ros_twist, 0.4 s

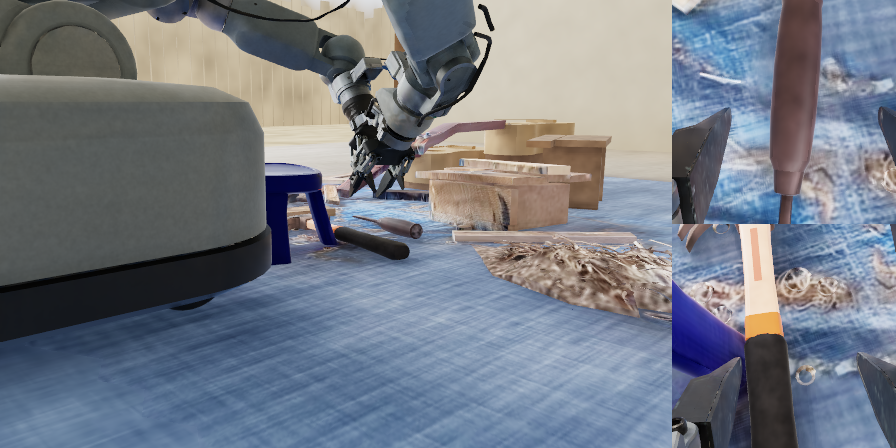R 354 -54 93, 12 64 -76, 96 -26 -7, 54. L 456 -14 90, -10 -54 -83, -98 20 -1, 65. Camera -425 -827 245, 66 72 -19, 74 -68 0

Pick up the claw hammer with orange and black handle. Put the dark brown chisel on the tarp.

right_twist: {linear: {x: -0.006, y: 0.016, z: -0.022}, angular: {x: 0.00, y: 0.02, z: 0.10}}
right_gripper: {position: 0.054}
left_twist: {linear: {x: 0.002, y: -0.018, z: -0.027}, angular: {x: 0.03, y: 0.01, z: -0.14}}
left_gripper: {position: 0.065}
